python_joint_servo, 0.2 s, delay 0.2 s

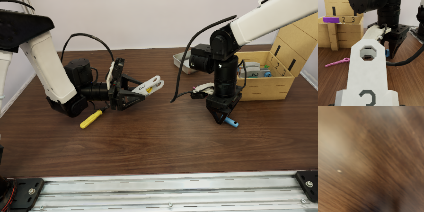R joints 46 112 73 -59 1 -4, 224 -177 16, -8 -11 -99, 76 -65 1, 40. L joints -30 126 39 83 60 3, 281 73 79, 0 -100 -4, -100 0 1, 55. Camera -215 10 454, 75 1 -66, -1 -100 -3
right.servo_j([0.797, 1.958, 1.281, -1.030, 0.010, -0.073])
right.gripper.move(0.040)
left.servo_j([-0.516, 2.203, 0.681, 1.443, 1.054, 0.060])
left.gripper.move(0.055)

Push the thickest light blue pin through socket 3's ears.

right.servo_j([0.797, 1.958, 1.281, -1.029, 0.006, -0.070])
right.gripper.move(0.000)
left.gripper.move(0.014)
